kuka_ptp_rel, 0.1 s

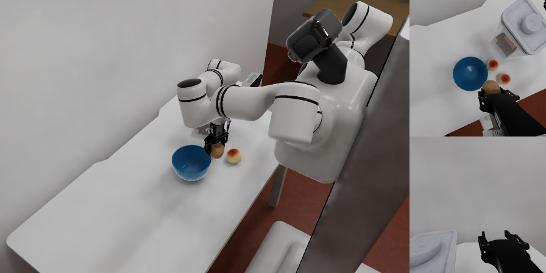R joints 26 121 3 7 -73 -67 -3, 505 -290 155, 100 -1 -3, -1 -100 6, 62. L joints -77 -104 -36 -74 -71 75 123, 296 25 139, 3 -1 -100, -34 -94 0, 51. Camera -136 744 1006, 40 -60 -70, -83 -56 0

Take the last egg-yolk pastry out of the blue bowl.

L: PTP_REL {A1 0.43, A2 -1.92, A3 1.10, A4 0.95, A5 1.27, A6 -1.07, A7 -0.93}
L: GRIP(44.2)
